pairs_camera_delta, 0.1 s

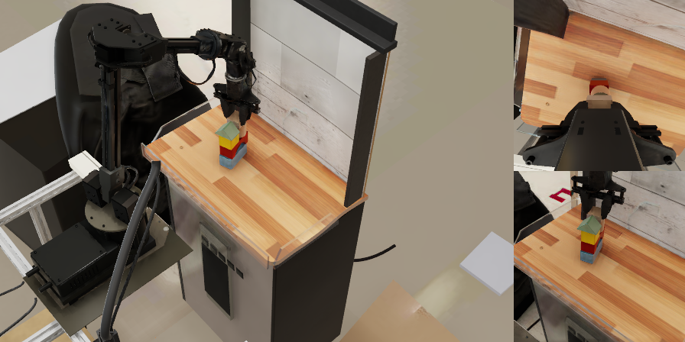R -39 -110 1291, 1 67 74, 86 38 -35, 29. Camera 980, 0 -68 -73

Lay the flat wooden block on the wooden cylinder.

position x=+0 y=+0 z=+0 grip=+17
